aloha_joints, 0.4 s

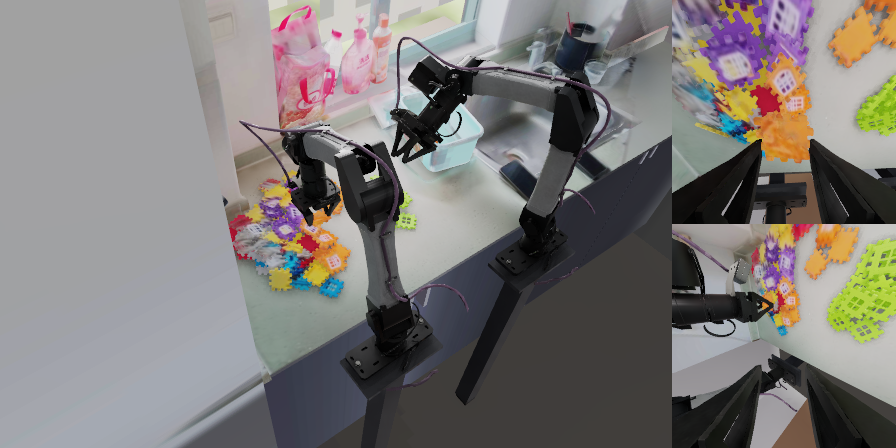R joints 17 91 81 -61 -41 29, 294 -23 242, 4 70 -71, -7 -71 -70, 44. L joints -6 111 86 -69 2 -4, 341 184 112, -7 -3 -100, -4 -100 4, 47. Camera -376 655 1093, 52 -38 -76, -58 -81 1
[-0.113, 1.929, 1.503, -1.213, 0.043, -0.066, 0.53, 0.296, 1.593, 1.410, -1.061, -0.718, 0.507, 0.49]

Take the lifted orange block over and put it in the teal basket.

[-0.127, 1.883, 1.481, -1.201, 0.179, -0.439, 0.02, 0.320, 1.595, 1.386, -1.010, -0.703, 0.548, 0.49]
